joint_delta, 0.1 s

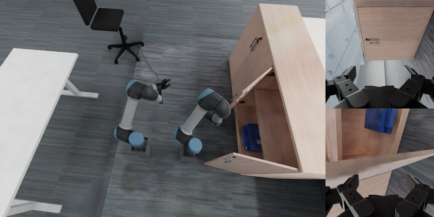R joints -217 -53 130 -211 -117 116, 465 -575 415, 21 -74 -64, -19 62 -77, 85. L joints -197 -37 104 -247 -133 90, 632 15 547, 50 -87 0, 0 0 -100, 85. Camera -269 -6 1855, 41 4 -91, 11 -99 0

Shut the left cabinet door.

R482495508492510488501 L500500500500500500501
